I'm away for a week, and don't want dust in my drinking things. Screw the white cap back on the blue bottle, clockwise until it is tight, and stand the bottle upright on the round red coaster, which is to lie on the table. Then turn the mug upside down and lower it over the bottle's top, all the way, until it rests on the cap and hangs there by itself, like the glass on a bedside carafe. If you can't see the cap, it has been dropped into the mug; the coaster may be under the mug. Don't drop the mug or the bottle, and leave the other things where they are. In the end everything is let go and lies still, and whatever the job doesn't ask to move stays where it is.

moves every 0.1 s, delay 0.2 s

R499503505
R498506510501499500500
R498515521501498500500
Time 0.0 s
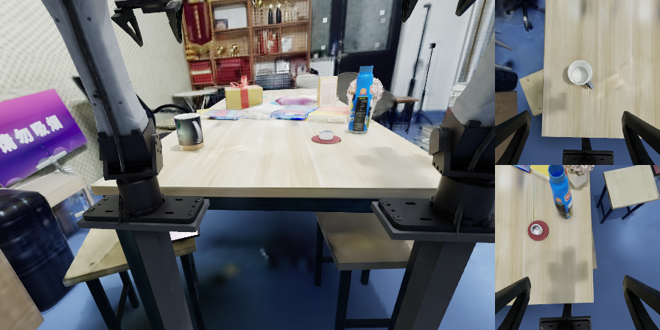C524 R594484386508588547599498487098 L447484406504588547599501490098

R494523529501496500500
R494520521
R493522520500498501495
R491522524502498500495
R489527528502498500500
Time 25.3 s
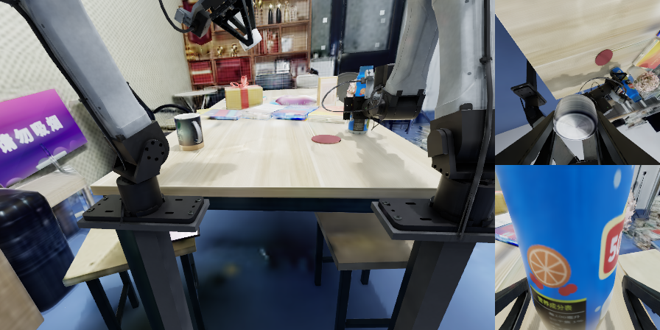C524 R591539441514519597599500486096 L501489380549586517523469592041

R499500500501500500460
R500499500501500500460
R500499500501500500460
R500499500500500500460
hold
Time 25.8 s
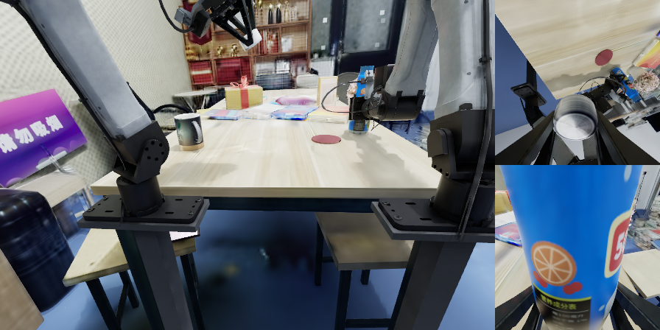C524 R591539441514519597599500486062 L501489380549586517523469592041

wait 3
R500493500501500500490 L505499504501501500490
R500488500 L510498507
R497477500 L521499515501502501490
R494467500 L530499522501503501490
R495466500503499499490 L524500519
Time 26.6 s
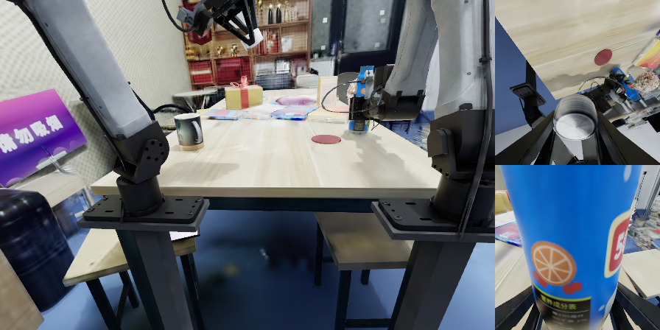C524 R591539441514520597599500486062 L503489381548586516524469592041

R489460499506498497490 L525500519502502500490
R481455498507496495490 L529498520503502499490
R476451496507496493490 L534497523503503499490
R468454490506494491490 L531501521
R463462485505493488490 L527500518502502500490
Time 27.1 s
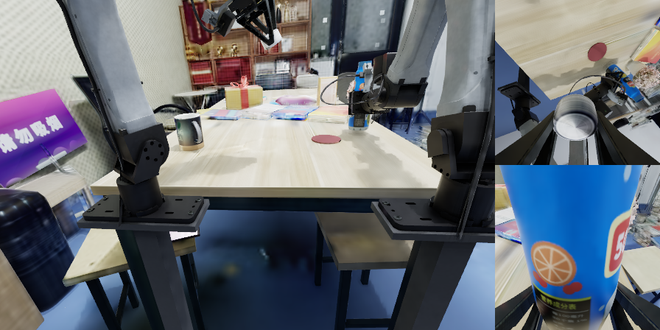C524 R589534440513524596599498487062 L514489390548586515528468591041

R462469482503493488490 L524498515503501499490
R462475480503493487490 L518498511503501498490
R463476478504493486490 L513499507
R463477476504493486490 L510499505
R463482475505493486490 L508498503
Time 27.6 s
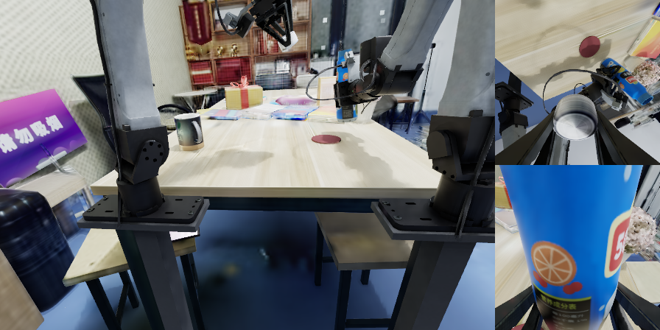C524 R574527435505524597599485498062 L523490396548586515530467590041

R464485474506493486490 L506499502
R466489475507493487490 L505499501
R468491473509493487490 L505500501
R470492473510493488490 L505500501
R473495473509494489490 L504500501
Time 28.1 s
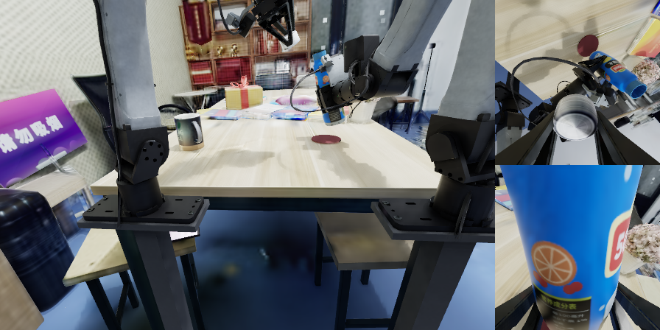C524 R557527426496522597594468511062 L524489397549586516530467589041

R481496480506496492490 L502500501
R486498482505497493490
R489499483505498494490
R489500483505497494490
R491502485504498495490
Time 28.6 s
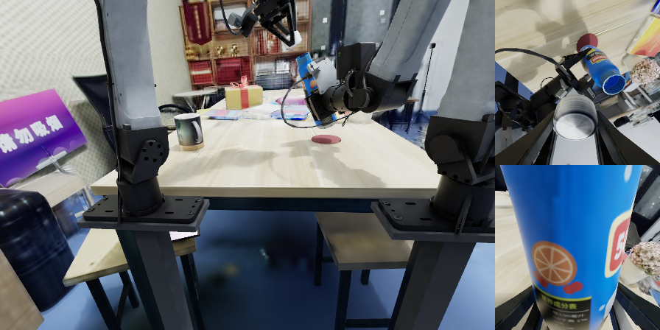C524 R548527417490515598589457516062 L525489397549586516530466589041

R493501487503498496490
R493500488503499497490
R494499489503499497490
R494498489503498497490
R496499489502498497490
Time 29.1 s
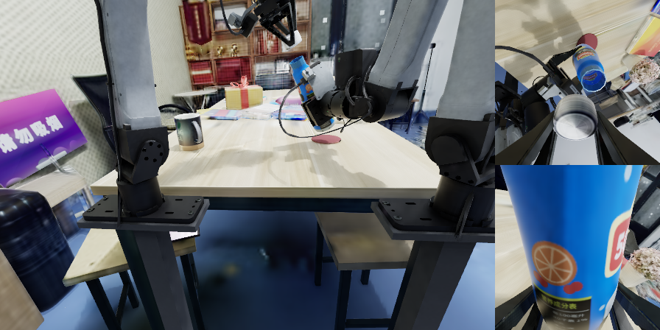C524 R544528413487512598586451517062 L525489397549586516530466589041

R496498490503499498490
R496496493503499499490
R498496495
R499496496
R499497496
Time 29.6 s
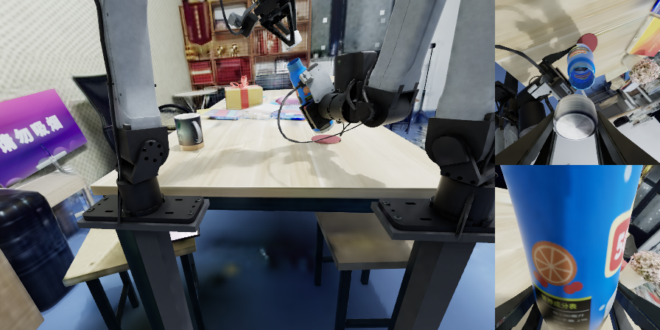C524 R543529411486511598584448518062 L525489397549586516530466589041

R499496496
R499496497
R499497498
R500496499
R500496499
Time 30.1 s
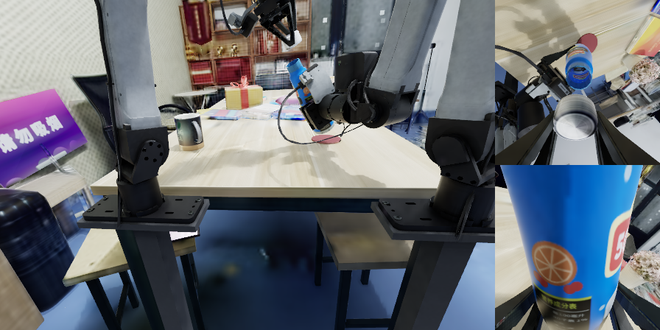C524 R542529410485511598583448518062 L525489397549586516530466589041

R500497499
R500497500
R500497500
R500497500
R500497500
R500498500
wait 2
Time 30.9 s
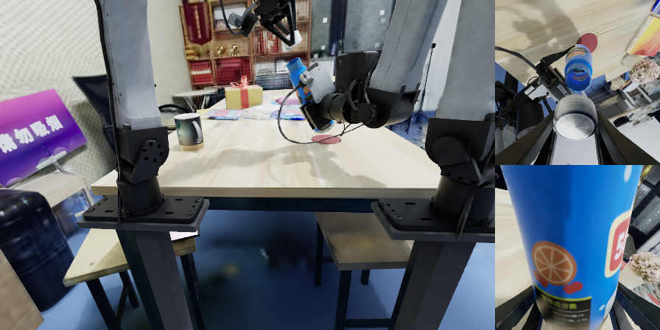C524 R542528409485510598584448518062 L525489397549586516530466589041

hold
L498504503
L497508507
L496508506
L495514504
L493517505
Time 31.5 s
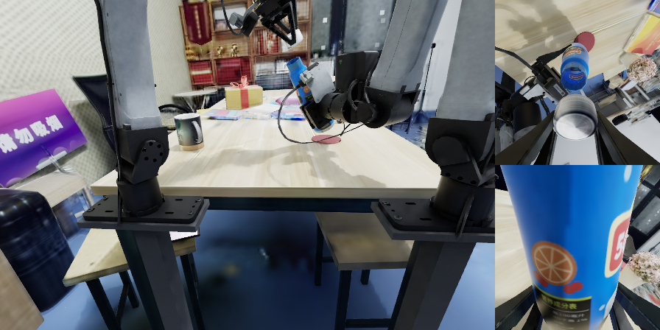C524 R542528410485509598584448517062 L526489398550585518529464589041

L493519505498499502490
L493517505
L492514503
L492512503
L494513502
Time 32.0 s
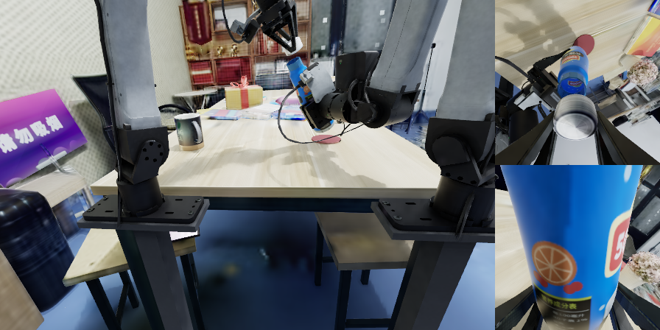C524 R542528410485509598584448517062 L526492400550585518529464589041

L494511501
L493509500
L493506499
L493506499
L493506499
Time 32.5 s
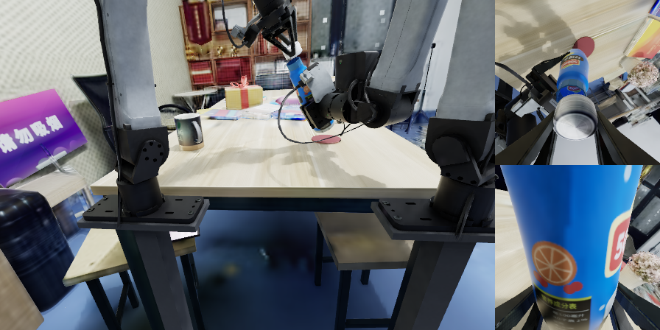C524 R542528410485509598584448517062 L526494401550585518529464589041

L493506499
L494503499
L497499499
L498497498
L499496498
L499497499
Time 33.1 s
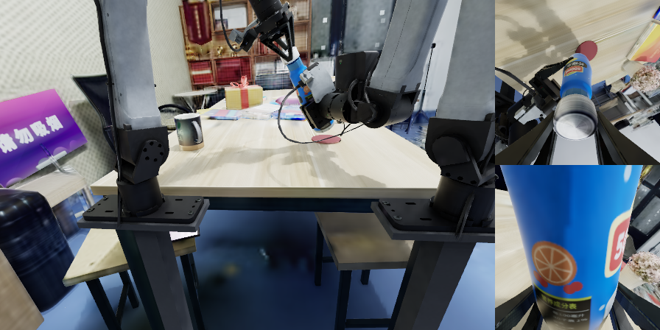C524 R542528410485509598584448517062 L525497401548586517529466589041

hold
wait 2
L502503500
L504505500
L505507499
L506507499
